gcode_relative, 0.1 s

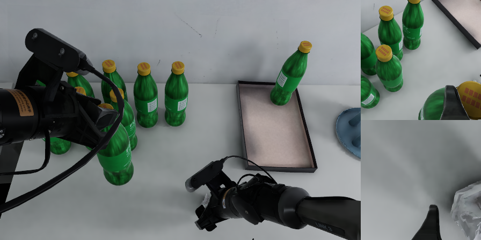R 227 -126 24, 24 18 -95, 59 -81 0, 64. L 263 80 358, 53 -48 -70, -63 -77 6, 28. Camera 2 -8 721, 56 -6 -83, -4 -100 5

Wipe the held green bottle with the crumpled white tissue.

T1 G91 G1 X0.0 Y0.0 Z0.0 A0.0 B0.0 C0.0 S62.5
T2 G91 G1 X0.0 Y0.0 Z0.0 A0.0 B0.0 C0.0 S0.0
